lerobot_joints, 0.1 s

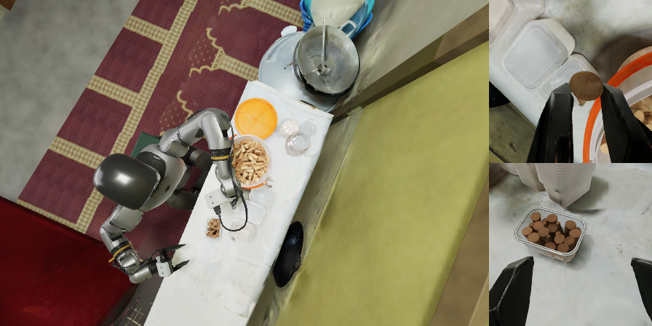R joints 21 -39 -36 -21 23 26 72, 206 -236 153, 60 61 -52, 70 -72 -4, 62. L joints -139 65 -121 -20 -44 12 -59, 260 74 243, 14 -24 -96, -77 58 -25, 16. Camera 249 171 1035, -2 4 -100, 86 50 0
{"right_j1.pos": 21.1, "right_j2.pos": -39.1, "right_j3.pos": -35.8, "right_j4.pos": -20.5, "right_j5.pos": 23.3, "right_j6.pos": 25.8, "right_j7.pos": 71.9, "right_grip.pos": 76, "left_j1.pos": -139.5, "left_j2.pos": 65.0, "left_j3.pos": -120.6, "left_j4.pos": -19.9, "left_j5.pos": -44.4, "left_j6.pos": 12.2, "left_j7.pos": -58.9, "left_grip.pos": 20}

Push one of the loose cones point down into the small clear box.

{"right_j1.pos": 18.9, "right_j2.pos": -39.2, "right_j3.pos": -33.2, "right_j4.pos": -17.6, "right_j5.pos": 22.2, "right_j6.pos": 22.2, "right_j7.pos": 72.9, "right_grip.pos": 68, "left_j1.pos": -138.2, "left_j2.pos": 63.3, "left_j3.pos": -119.2, "left_j4.pos": -21.1, "left_j5.pos": -50.4, "left_j6.pos": 17.9, "left_j7.pos": -53.0, "left_grip.pos": 12}
